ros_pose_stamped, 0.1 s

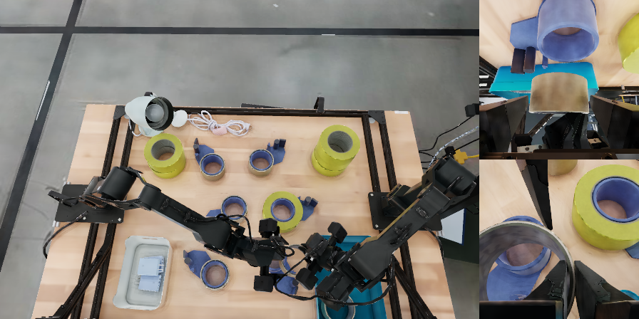R -148 -154 119, 38 51 -77, 80 -60 0, 6. L -178 -98 112, -7 -75 -66, 100 -9 0, 79. Camera -305 20 1040, 42 1 -91, 2 -100 0
right_pose: {position: {x: -0.1482, y: -0.1538, z: 0.1187}, orientation: {x: -0.840, y: -0.423, z: -0.302, w: 0.153}}
right_gripper: {position: 0.0057}
left_pose: {position: {x: -0.1780, y: -0.0979, z: 0.1124}, orientation: {x: 0.672, y: 0.614, z: -0.305, w: 0.281}}
left_gripper: {position: 0.0788}

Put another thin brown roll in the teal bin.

right_pose: {position: {x: -0.1481, y: -0.1538, z: 0.1186}, orientation: {x: -0.841, y: -0.423, z: -0.302, w: 0.153}}
right_gripper: {position: 0.0000}
left_pose: {position: {x: -0.1766, y: -0.0993, z: 0.1144}, orientation: {x: 0.669, y: 0.614, z: -0.307, w: 0.285}}
left_gripper: {position: 0.0798}
